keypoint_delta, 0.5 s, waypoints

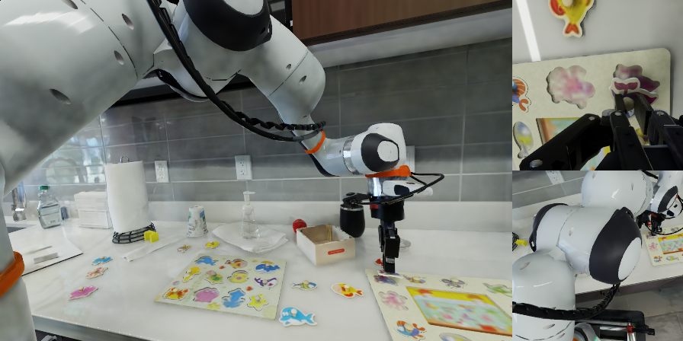R 303 308 479, -8 98 -18, 39 20 90, 13. Camera 352, -1 11 99, 100 7 0

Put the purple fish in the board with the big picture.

R499507501493503515484498493
